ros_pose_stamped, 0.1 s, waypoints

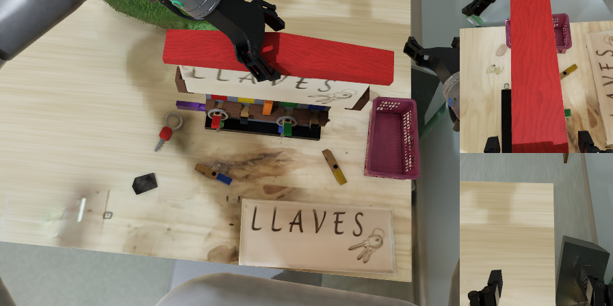R 578 -238 173, 83 9 -56, 13 -99 3, 72. L 437 42 312, 4 -64 -76, -100 -7 0, 72. Camera 130 53 841, 27 5 -96, 17 -99 0
right_pose: {position: {x: 0.5778, y: -0.2383, z: 0.1726}, orientation: {x: -0.880, y: -0.065, z: -0.470, w: 0.018}}
right_gripper: {position: 0.0724}
left_pose: {position: {x: 0.4365, y: 0.0420, z: 0.3118}, orientation: {x: 0.687, y: -0.641, z: 0.250, w: 0.236}}
left_gripper: {position: 0.0724}

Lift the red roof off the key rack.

left_pose: {position: {x: 0.4371, y: 0.0368, z: 0.3062}, orientation: {x: 0.686, y: -0.642, z: 0.250, w: 0.235}}
